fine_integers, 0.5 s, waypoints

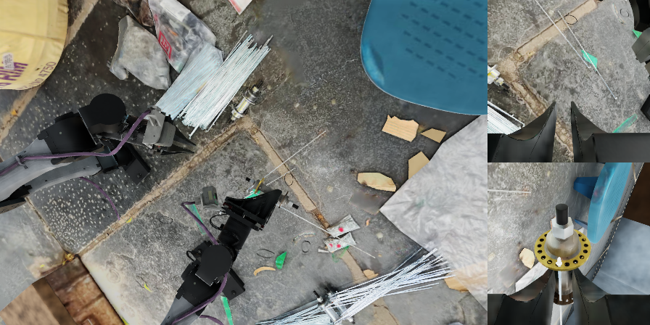R 404 -145 182, 78 36 -51, 46 21 86, 16. L 321 62 194, 36 -75 -56, -64 -63 43, 15. Camera 654 -82 758, -41 6 -91, 69 -64 -35
40425,-14499,18184,12674,19738,11221,1637,32110,6238,19414,21940,-6513,8185,1483

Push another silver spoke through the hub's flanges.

45990,-27188,19387,12918,19331,11070,0,38863,-2726,13670,25101,-3104,12249,1614
